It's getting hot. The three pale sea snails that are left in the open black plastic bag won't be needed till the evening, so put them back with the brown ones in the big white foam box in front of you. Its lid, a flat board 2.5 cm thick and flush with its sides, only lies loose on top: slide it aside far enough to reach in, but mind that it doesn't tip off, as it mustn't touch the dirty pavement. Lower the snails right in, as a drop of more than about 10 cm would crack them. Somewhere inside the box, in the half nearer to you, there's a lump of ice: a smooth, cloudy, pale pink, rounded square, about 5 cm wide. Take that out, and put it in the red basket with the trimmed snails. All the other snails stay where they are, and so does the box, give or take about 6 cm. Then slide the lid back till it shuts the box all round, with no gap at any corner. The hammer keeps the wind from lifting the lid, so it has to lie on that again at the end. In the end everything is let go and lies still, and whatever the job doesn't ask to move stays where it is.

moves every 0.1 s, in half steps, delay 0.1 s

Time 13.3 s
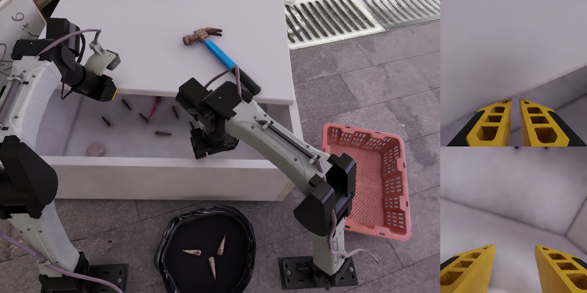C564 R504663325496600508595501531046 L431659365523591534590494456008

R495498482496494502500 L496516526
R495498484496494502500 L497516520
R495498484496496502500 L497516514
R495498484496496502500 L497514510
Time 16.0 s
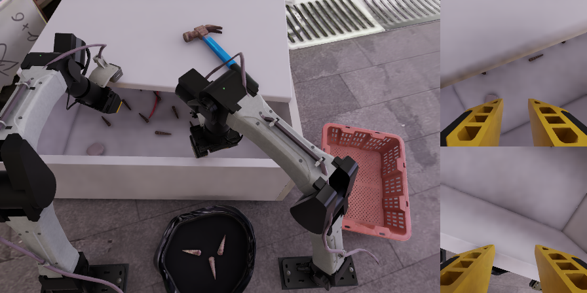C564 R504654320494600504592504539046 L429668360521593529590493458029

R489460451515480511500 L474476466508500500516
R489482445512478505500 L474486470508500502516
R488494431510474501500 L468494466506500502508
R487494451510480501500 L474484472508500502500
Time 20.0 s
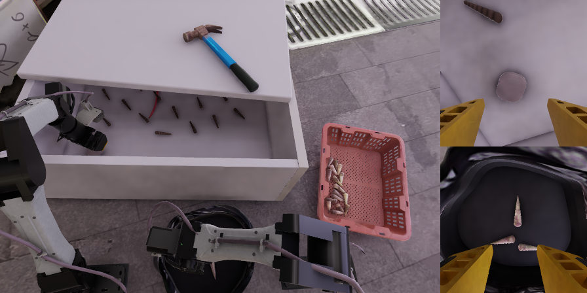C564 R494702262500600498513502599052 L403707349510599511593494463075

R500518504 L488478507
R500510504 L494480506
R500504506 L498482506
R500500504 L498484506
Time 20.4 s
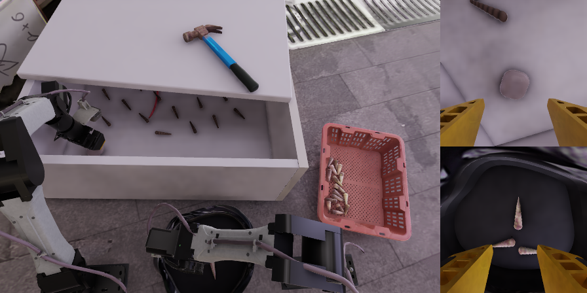C564 R494705262501600498512501599052 L402706349510599511593494464075

L500484506
L500486504
L500488504
L500492502
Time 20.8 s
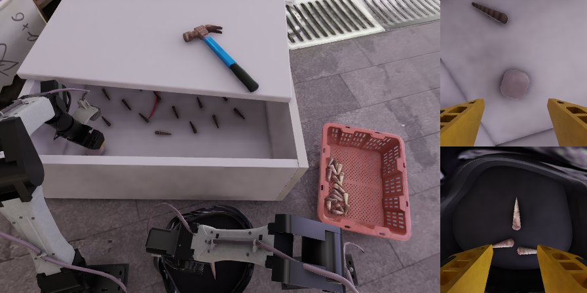C564 R494705263501600500513500599052 L401705350510599512593495463075

hold
hold
hold
R508520500 L501520486498516500500
R514540501 L502540474496532500500
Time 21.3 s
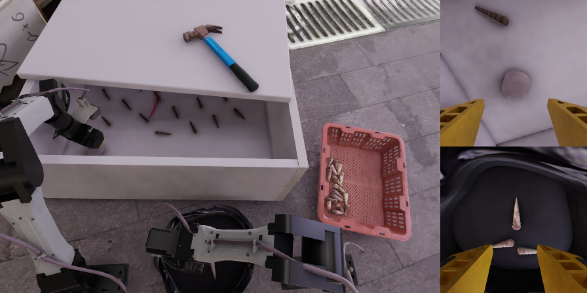C564 R494705263501600500513500599052 L401704350510599513593496463075

R520554501 L500558466492546500500
R518556503 L500572464490552499500
R512536505 L504566470490540497500
R508530504 L508580470488526495500
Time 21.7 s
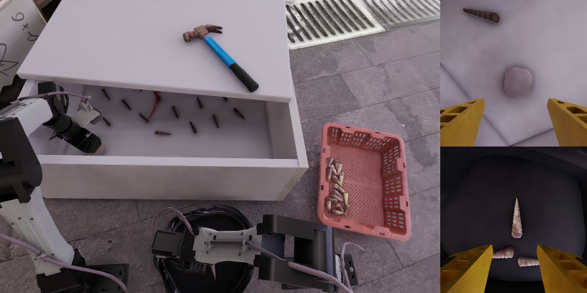C564 R496713262501600500514500599052 L400707348510599511584498446075

R502530506 L510580473490514495500
R502526506 L512574473488506495500
R506524504 L512570469486502493500
R504520504 L512566473488502495500
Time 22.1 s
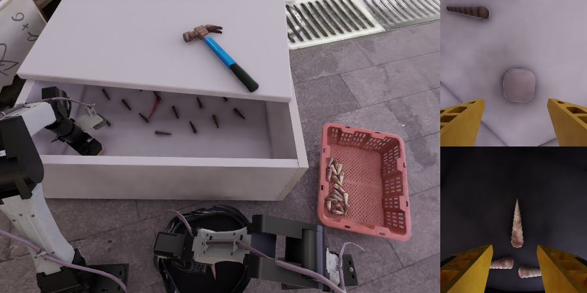C564 R496718262501600500514500599052 L400712348510599511579498439075

R502518506 L512564475488502495500
R504518506 L512564473488500493500
R500516506 L512564475488500493500
R500510506 L512558475488500495500
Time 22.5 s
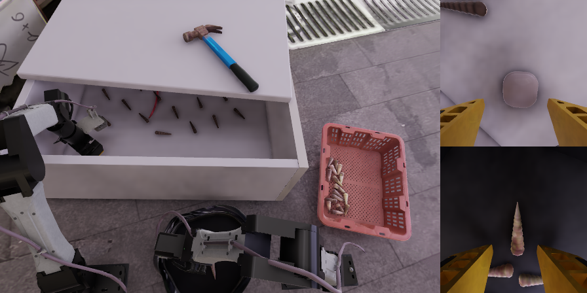C564 R496721262501600500514500599052 L400715348510599511579498439075

R500508506 L512556475488500495500
R496508506 L511554479488500495500
R494508508 L509552481488500495500
R492506508 L509550482490500495500
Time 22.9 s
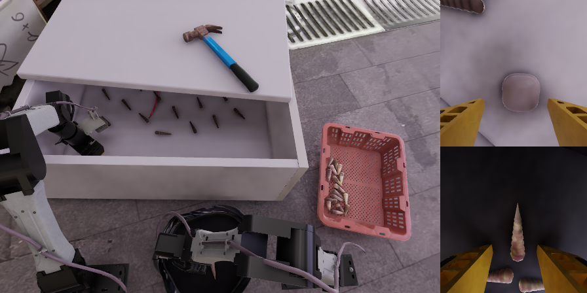C564 R496723262501600500514500599052 L400717348510599510579498439075

R492506508 L509544486492500496500
R492506508 L507538488492500496500
R492506508 L509538488492500496500
R492504508 L509538488492500496500
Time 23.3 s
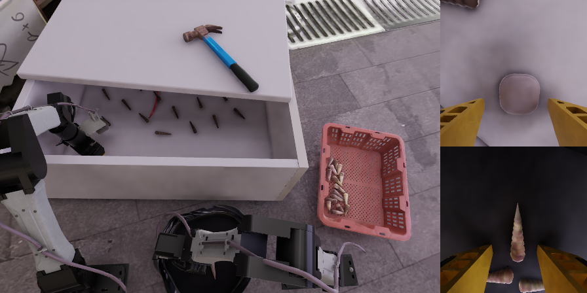C564 R496723262501600500514500599052 L400718348511599509579497439075

R492504508 L507536488492500496500
R492506508 L507528490494500496500
R492506508 L504516496
R492504508 L504504502
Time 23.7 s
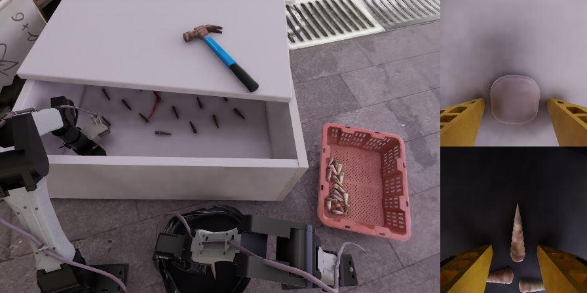C564 R496723262501600500514500599052 L400723346512599505579494439075

R492504508
R492504508
R492504508
R492506508500498500460 L502502500500500500460
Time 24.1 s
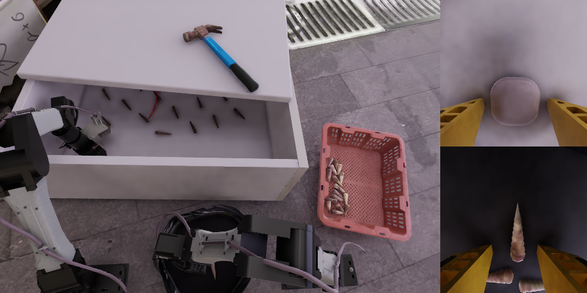C564 R496723262501600500514500599052 L401723346513599506579493439075

R492504508500500500460 L502502500500500500460
R494504508498500500468 L502502496498500500460
R492504508500498500485 L500502496498500500460
R492504506500498500486 L500502496498500500460
